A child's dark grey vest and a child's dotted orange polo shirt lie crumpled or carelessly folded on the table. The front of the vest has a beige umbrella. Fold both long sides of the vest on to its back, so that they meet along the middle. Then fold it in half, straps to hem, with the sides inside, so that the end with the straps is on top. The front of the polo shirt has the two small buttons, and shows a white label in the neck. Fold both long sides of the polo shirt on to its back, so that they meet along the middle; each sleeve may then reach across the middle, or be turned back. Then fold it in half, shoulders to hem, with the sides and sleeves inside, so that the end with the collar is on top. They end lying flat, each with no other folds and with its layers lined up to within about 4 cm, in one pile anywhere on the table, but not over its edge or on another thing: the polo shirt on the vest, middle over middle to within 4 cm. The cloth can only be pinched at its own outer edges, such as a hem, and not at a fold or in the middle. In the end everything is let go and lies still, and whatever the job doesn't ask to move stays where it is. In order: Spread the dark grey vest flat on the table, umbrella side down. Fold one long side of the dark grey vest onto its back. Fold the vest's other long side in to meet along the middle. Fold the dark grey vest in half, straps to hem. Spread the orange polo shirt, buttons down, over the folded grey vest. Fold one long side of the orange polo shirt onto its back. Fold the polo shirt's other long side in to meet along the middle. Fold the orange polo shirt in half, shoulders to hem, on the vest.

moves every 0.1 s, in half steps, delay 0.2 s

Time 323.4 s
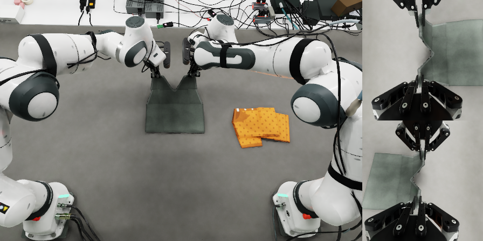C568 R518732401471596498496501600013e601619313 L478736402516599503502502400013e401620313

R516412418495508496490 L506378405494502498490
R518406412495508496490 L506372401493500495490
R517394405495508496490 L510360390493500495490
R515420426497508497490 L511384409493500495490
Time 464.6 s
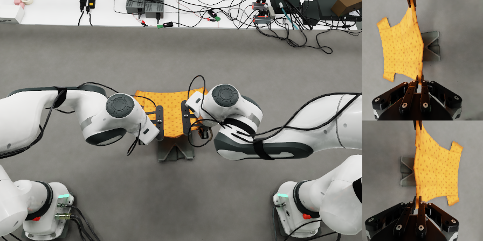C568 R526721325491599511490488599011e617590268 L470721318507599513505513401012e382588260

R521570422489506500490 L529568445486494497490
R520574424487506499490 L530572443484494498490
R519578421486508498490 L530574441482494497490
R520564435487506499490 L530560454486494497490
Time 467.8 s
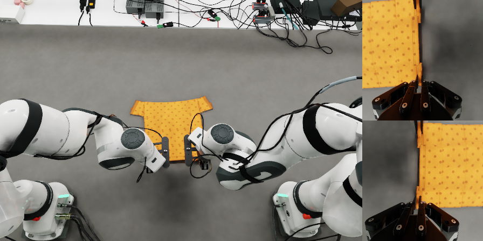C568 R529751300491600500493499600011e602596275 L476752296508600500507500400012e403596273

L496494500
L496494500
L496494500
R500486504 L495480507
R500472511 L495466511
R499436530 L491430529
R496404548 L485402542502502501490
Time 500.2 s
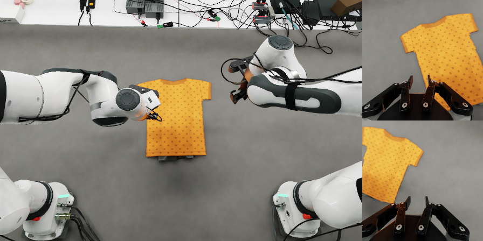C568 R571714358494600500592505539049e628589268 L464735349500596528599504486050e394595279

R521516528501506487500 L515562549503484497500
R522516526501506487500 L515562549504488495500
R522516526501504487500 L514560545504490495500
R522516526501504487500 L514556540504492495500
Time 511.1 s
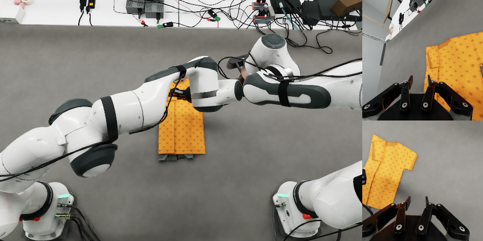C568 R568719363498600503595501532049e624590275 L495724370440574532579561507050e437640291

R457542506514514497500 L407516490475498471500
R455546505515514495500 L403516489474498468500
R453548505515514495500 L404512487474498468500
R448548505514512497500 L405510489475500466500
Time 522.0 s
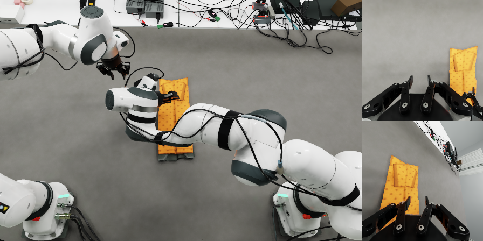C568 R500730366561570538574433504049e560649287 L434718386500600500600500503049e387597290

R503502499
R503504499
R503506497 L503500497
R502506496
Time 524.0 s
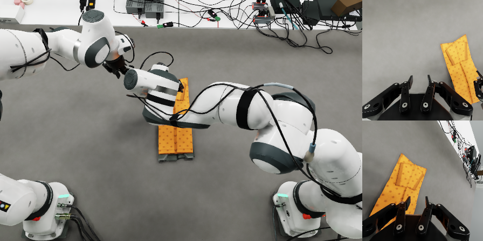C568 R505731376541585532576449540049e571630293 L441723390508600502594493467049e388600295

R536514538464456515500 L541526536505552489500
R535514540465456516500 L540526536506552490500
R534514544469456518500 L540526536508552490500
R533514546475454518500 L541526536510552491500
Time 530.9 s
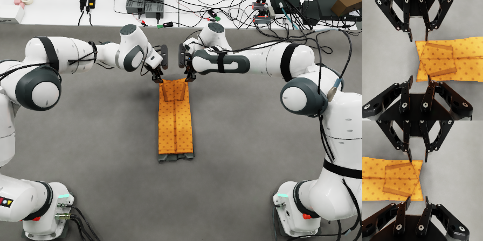C568 R514753411472596498496502600049e602641328 L481752409531595500505498400049e396635324

R488516519 L509518521
R486510518 L509512521
R486508518 L509510521
R487508516504498502460 L509508521505502498460
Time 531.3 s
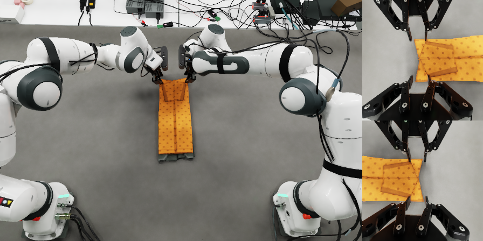C568 R514755412472596497497502600049e602643328 L481754408531595499505498400049e396635325

R488508514504498502460 L509508521505502498460
R488504513502498501460 L508510518503502497460
R492500510502498501468 L507508514503502497467
R497496507502498501483 L505506509503502499483
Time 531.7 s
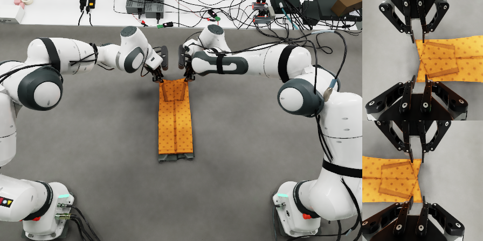C568 R513756413471596498497501600017e602644329 L481754410532595500505499400018e397636325

R501496503501500498486 L507502503501500498487
R501494498501500498486 L506496500501500498487
R502496496501500498486 L505496498500500500487
R502498494 L504496495
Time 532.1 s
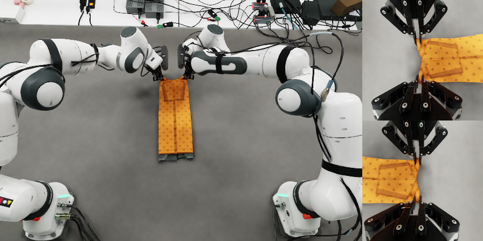C568 R513756414470595499496500600014e601646329 L482756412532595501504500400013e397638326

R502498494 L504496495
R502498494 L503496497
R500498494 L503496497
R500498494 L503496497
R500498494 L503496497
R500498494 L503496497
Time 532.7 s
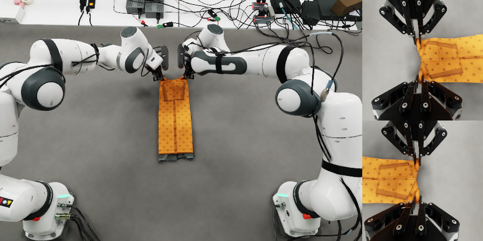C568 R513756414470596499496500600014e601646329 L482756411532595501504500400013e397638326

R500496494 L502496496
R500496494 L502496496
R500498494 L501496498
R500498494 L501496498
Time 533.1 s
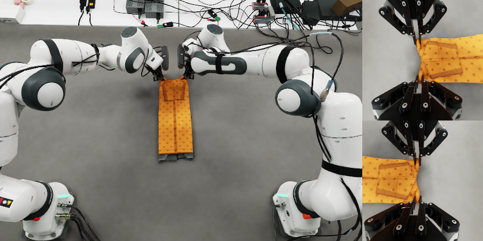C568 R513756414471596499495500600014e601646329 L482756411532595501504500400013e397638326

R502500494 L501496498
R508500501 L494500498
R515500506 L487502499
R516500509 L485502500
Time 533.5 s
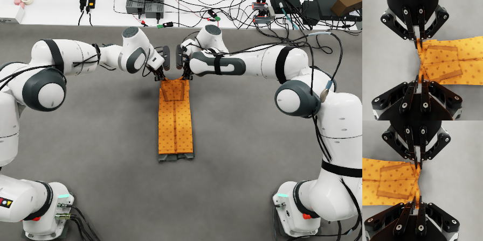C568 R511756413471596499495500600014e600645329 L484755411533595501503500400013e398638325

R512500507 L487502501
R509500506 L487502499
L490502498
L493502495
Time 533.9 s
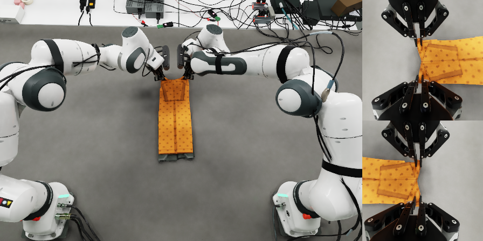C568 R513756414471596499496500600014e601645329 L483755412533594502504500400013e398638326

R496500500 L496502494
R496500500 L498500495
R496500500 L498498495
R496500500 L500498496
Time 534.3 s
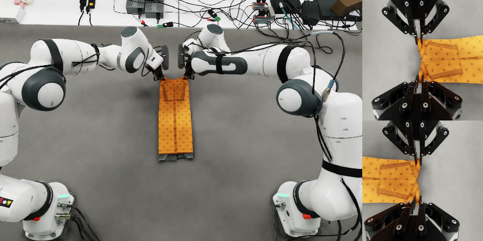C568 R513756414471596499497500600014e601645329 L482755412533595501504500400013e397638326

R496500500 L499498497
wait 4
R499484497 L499484497502500501490
R500468496504500502490 L500470494504500500490
R501430487508500501490 L501432487509500499490
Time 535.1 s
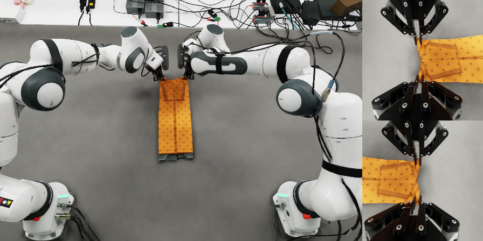C568 R513755414471596499496500600014e601644328 L482755411532595501504500400013e397636325

R502398479513500501490 L501398481513500501490
R508372460515500500490 L501372466517500500490
R514358445516502498490 L500358452519500501490
R519360426516504498490 L499360435522500500490
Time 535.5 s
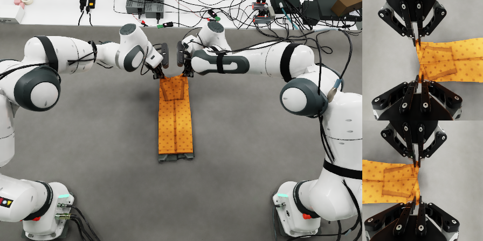C568 R511745414469595505495493600014e603636325 L483744410532594505504504400013e396629321

R524366415516504498490 L498366421523500503490
R527380403516506498490 L496380408523500503490
R528390395516506498490 L498388400523500503490
R528406384518506499490 L499402392525500502490
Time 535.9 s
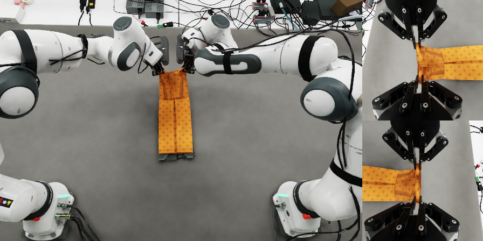C568 R510724404469594513493484598013e606618314 L483724401532594514504513401013e393613309

R528414378519506497490 L499410385525500502490
R527434381519508497490 L500430388525500502490
R524448389518508499490 L503444393523502501490
R522460403517508500490 L504456406522502500490
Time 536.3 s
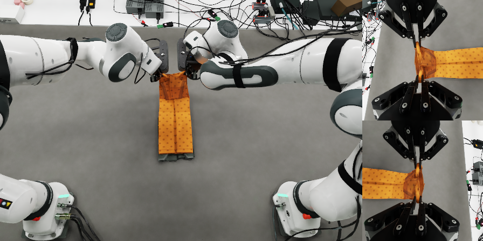C568 R512711388469593522493475597013e610604299 L483711384531592523505523403013e391600293

R522472410517506500490 L506466412522502500490
R522478414517506500490 L507472414522502500490
R518482430513506501490 L510476428520502499490
R516486429513508501490 L512482429518502499490
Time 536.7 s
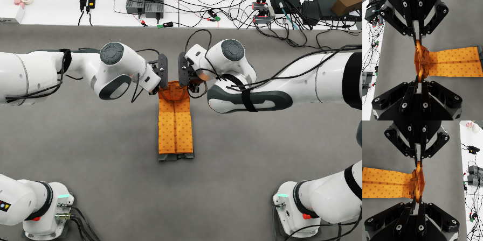C568 R513707372469590529493467594013e613596286 L483707369530590531504531405013e389593280

R513488430514508502490 L514484428518502499490
R512494434514508503490 L515492431517502496490
R510502433511506505490 L519496432517504496490
R510504439511506505490 L519500437515504495490
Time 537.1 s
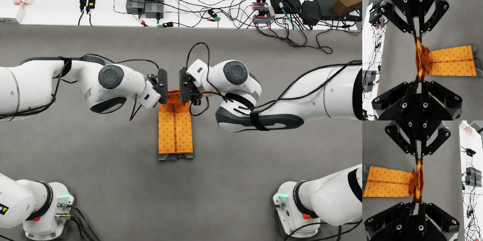C568 R514707362470589535493462592013e614593279 L482708359528589537505537407013e387591273

R509506445509506504490 L520502441512504496490
R507512451509508504490 L520508446510504496490
R503516456507506503490 L523514449510504496490
R501524460505506504490 L525522450507504494490
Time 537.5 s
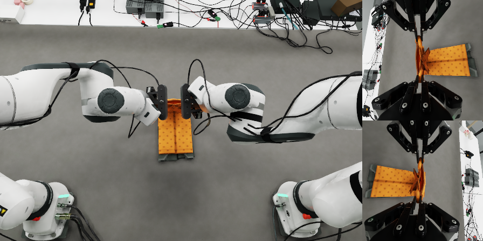C568 R516712349469587539493457590013e616592275 L482712348528586542505542410013e386590270

R500530463502506505490 L527530450505506493490
R498538469502506505490 L528540453502506494490
R494548472500506504490 L531550456502506496490
R489558474498506504490 L534562458500506496490
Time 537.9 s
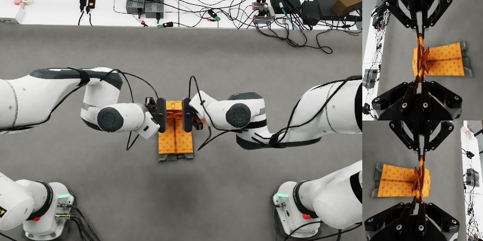C568 R517717341469586541493455589013e615592275 L481717340528585545505546411012e387590270

R486568475498506504490 L537572461499506497490
R484562465498506504490 L539568453
R482550458498506504490 L543556446
R478536448500506504490 L547542433
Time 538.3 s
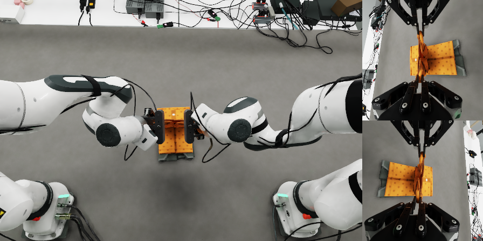C568 R519725334469586541493455589013e613593276 L480724333529585545505545411012e389591271

R481526440503506503490 L547532422502504496490
R485514462506506502490 L542518439503504497490
R487514458506506502490 L537520435503504497490
R489514459506508502490 L534522438503506497490
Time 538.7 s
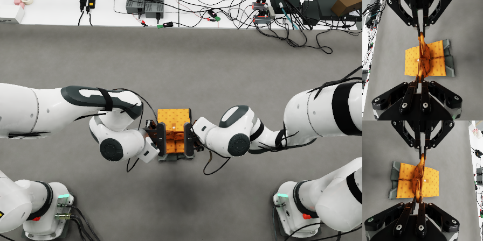C568 R518733322469587539493457590013e610594277 L482732321529585544505544410012e392592273

R489512468506508502490 L532520448503506497490
R487514469506508502490 L533524451502506496490
R486512477507506503490 L533524455
R484508487507506505490 L533520466
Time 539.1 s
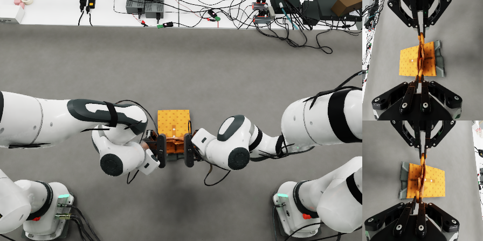C568 R519736313470587539493457590013e609594275 L482735313529585544505545411012e393592271

R484504498505506504536 L534516475501504498537
R483500506505506504536 L535510484501504498537
R482494512505506504536 L535504488501504498537
R482488512505506504526 L532498489501504498527
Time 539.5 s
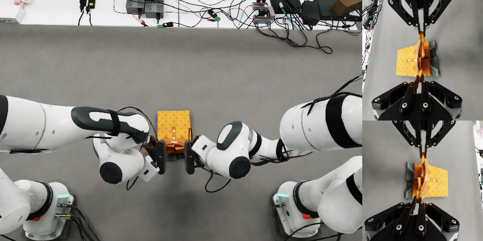C568 R520738309469587539493457590023e608594274 L482737309529585544505545411023e394592271

R486470507505506504514 L528478483501504498514
R490450503505506504500 L524460479
R490450503505506504500 L523460481
R491452505505506504500 L523460486503506497500
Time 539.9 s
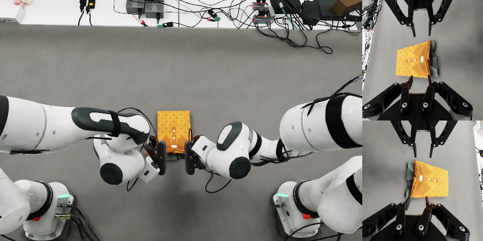C568 R520738309469587539493457590049e609593274 L482736308528585544505544410050e394592270

R493462508505506504500 L522466489504506495500
R492470510505506504500 L522474488502508496500
R490476509504506502500 L524480488502508496500
R490478509504506502500 L524482488501506498500
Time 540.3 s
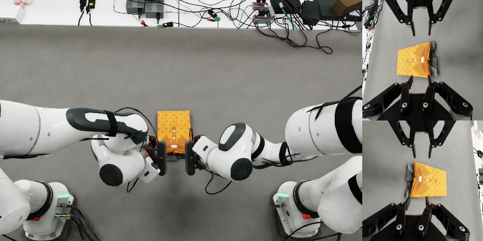C568 R520734308469586540494456590049e611592271 L482734308528585545506545411050e392591268

R490480509 L523482490501506498500
R492484510 L519486495
R496492509 L515490500
R498498506 L510496502
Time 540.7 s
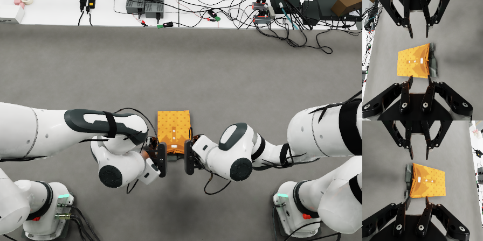C568 R519732309469586541496456590049e612592270 L484732306530585544504545411050e392591267

L506500502
L502504501
L500506500
L500506500
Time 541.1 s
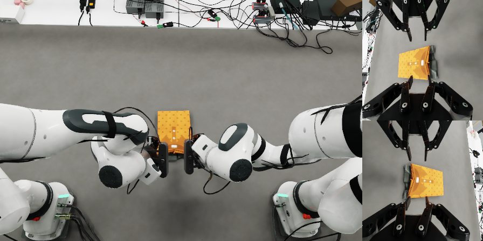C568 R519731309469585543497454589049e612592269 L485731307531584544503546411050e391591266

L500506500
L500506500
L500506500
L500506500
L500506500
L500506500
R504476500 L494480500
R511450500496500498500 L487452499497500501500
R526438517493500497500 L472440517494500504500
R542430530491498496500 L453430537494500504500
R560434548488500497500 L431434558493498506500
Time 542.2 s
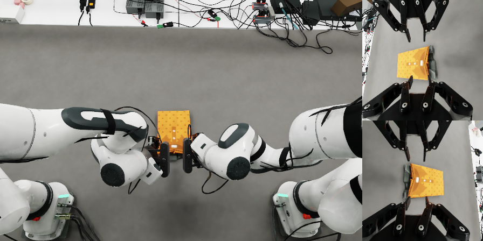C568 R518729310473587540496457590049e614591268 L486729306529587541503542409050e390590265

R570444561486500497500 L418442568491496507500
R573452569486502497500 L413450570490496509500
R568456567484502496500 L413456564488498508500
R550466546488500497500 L434466540491500505500
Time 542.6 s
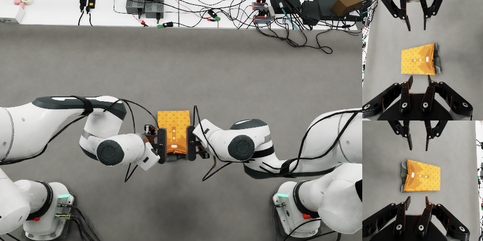C568 R526722319478592533495465593049e621589263 L478722316524591535503535406050e383589260

R548468546489500495500 L436468535491498507500
R551466549488502493500 L436470536489498511500
R554464554487502490500 L434468540486498514500
R555458566487504490500 L430464549486498514500
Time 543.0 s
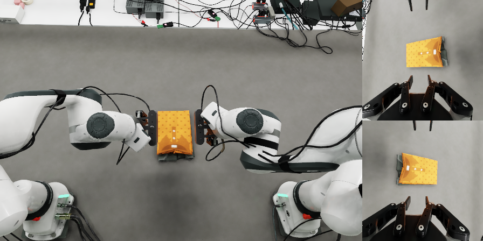C568 R534719326481595526494473596049e627588262 L470719325521593529503529404050e378588259

R552454573486504492500 L431460554483498515500
R553454578484504491500 L432458556483498515500
R538462561490502494500 L450466538487498512500
R537462563488502493500 L450466538485498509500
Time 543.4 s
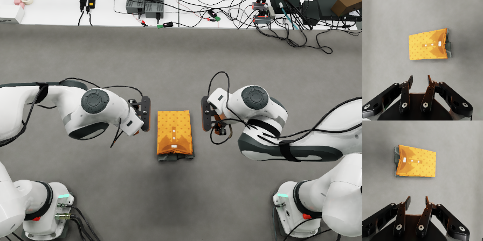C568 R543715335488598518494481598049e630588263 L460715335514597521502521402050e374588259

R540464566486504492500 L447466539483498510500
R549462576485504490500 L439464549479498513500
R539468570489504491500 L451468541485498511500
R534474570490504492500 L456472540485498511500
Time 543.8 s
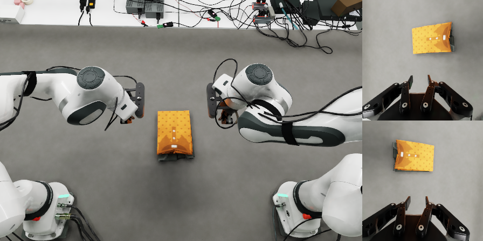C568 R550711342492599510494490599049e631588264 L452712342510599514503514401050e373588260

R529482566492504493500 L459478537485498509500
R527488565492504493500 L461482538485498511500
R526490564492504493500 L463486539487498510500
R523492559494504493500 L468492537489498511500
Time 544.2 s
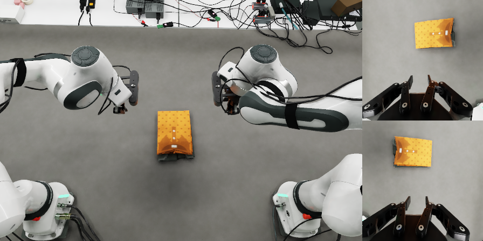C568 R555707348496600504494495600049e631588266 L446707348506599508503508400050e372588261

R519492553496504494500 L475496529490500509500
R515494547498504495500 L480498522490500509500
R513496542 L484498519491500507500
R512496539 L484498519491498507500
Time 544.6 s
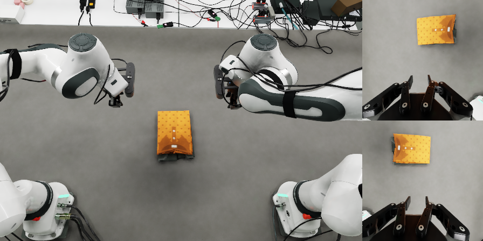C568 R557706352498600501494499600049e629589268 L443706352504600505503505400050e373588263

R513496538499504497500 L482498518493498508500
R513496538 L480496518493498508500
R513496538 L482498517493498506500
R511496537 L487498512493500506500
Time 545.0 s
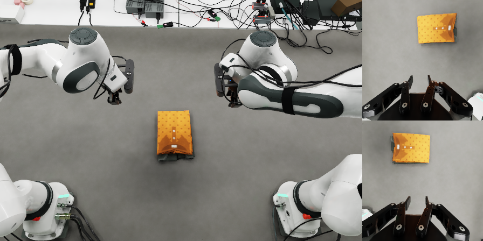C568 R558706353499600500494500600049e628589269 L441705354502600503504503400050e374588265

R510498534 L488500508494500504500
R509498532 L491500505494500504500
R508498529 L492500503496500505500
R508498529 L492500503496498505500
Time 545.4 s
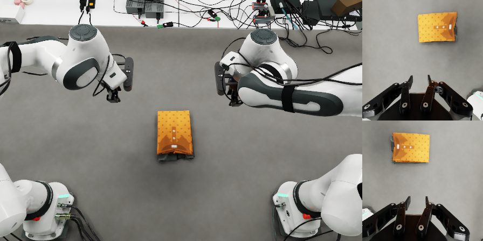C568 R558705353499600499494501600049e628589269 L440705356502600502504502400050e375588265

R508500527 L492500503
R505500519 L492502503
R502502512 L494502504
L497502503
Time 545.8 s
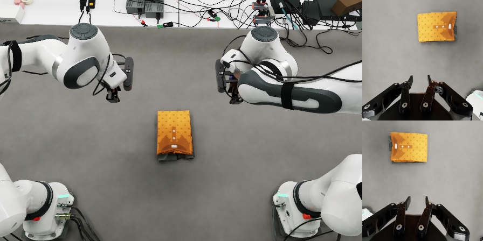C568 R559705357499600500496500600049e627589270 L440705356500600500504500400050e375588266

hold
R500498496
R500496496
R500496496
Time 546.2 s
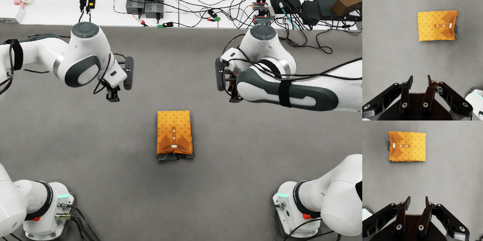C568 R559706358500600500496500600049e626589271 L439705356500600500504500400050e376588267

R500496496
R500496496
R500496496
R500496496
R502496496
R502496496
R502496496
R503496497
R503498497
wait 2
R503502499
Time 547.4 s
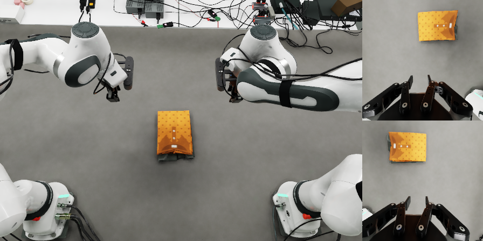C568 R559705357500600500496500600049e627589271 L439705356500600500504500400050e376588267

R503504499
R503504499
R503504499
hold
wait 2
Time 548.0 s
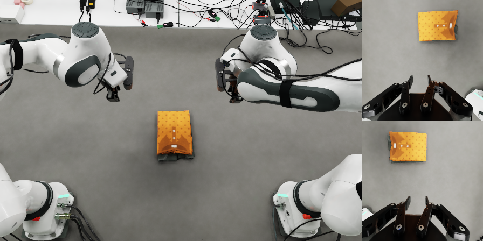C568 R559705357500600499496501600049e627589270 L439705356500600500505500400050e376588267

done
